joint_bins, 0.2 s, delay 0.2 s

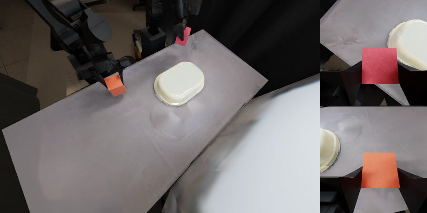R joints 20 73 38 -21 18 25, 308 -194 78, 60 -11 -79, -19 -98 -1, 55. L joints -14 72 55 -56 -21 -48, 267 244 130, 37 27 -89, 59 -80 0, 54. Camera 584 -209 441, -20 29 -94, 62 78 11

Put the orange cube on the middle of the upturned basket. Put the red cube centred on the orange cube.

128 128 128 128 128 128 146 128 128 129 128 128 128 144
